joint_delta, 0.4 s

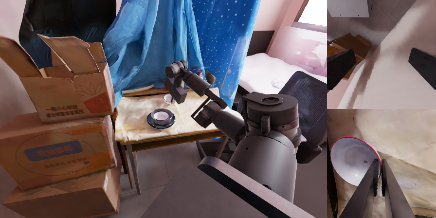R joints 156 -54 61 48 35 -91 -76, 571 -707 34, 25 -17 -95, -90 33 -29, 4. L joints -60 19 153 112 30 137 103, 327 483 331, 26 -4 -96, -3 100 -5, 86. Torso joints 467. Base. Head -51 37. Camera 120 -57 591, 50 -61 -62, -76 -64 2

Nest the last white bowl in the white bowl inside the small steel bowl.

R548481503576534334564496
